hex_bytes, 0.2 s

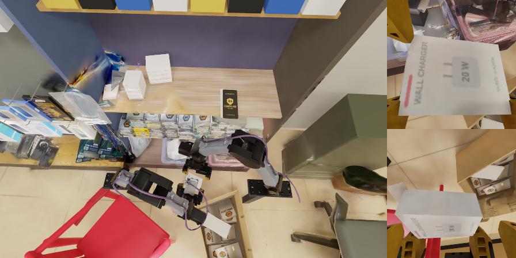R 16 1007 245, -7 93 -37, 96 -4 -27, 92. L -10 1036 186, 21 69 70, 96 -1 -27, 84. Camera 1464, 0 89 46, 100 0 0

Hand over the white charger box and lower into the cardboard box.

7FE7F38698068017FD00D8008008008008008002ED
